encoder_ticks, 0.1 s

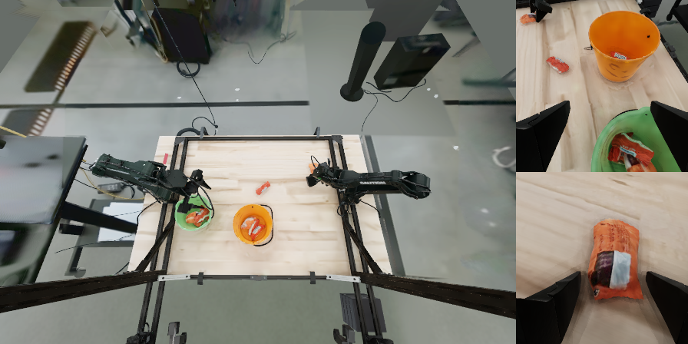R joints -21 54 8 -16 28 40, 140 -320 12, 58 21 -79, 36 -93 1, 65. L joints -14 47 50 -49 -1 -1, -57 218 225, -16 -68 -71, -97 23 1, 79. Camera -287 -14 1044, 39 2 -92, 0 -100 -1
1806,2657,2135,1861,2366,2502,65,1892,2580,2621,1485,2035,2040,79

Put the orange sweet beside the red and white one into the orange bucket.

1798,2662,2127,1883,2359,2490,26,1892,2580,2621,1485,2035,2040,80
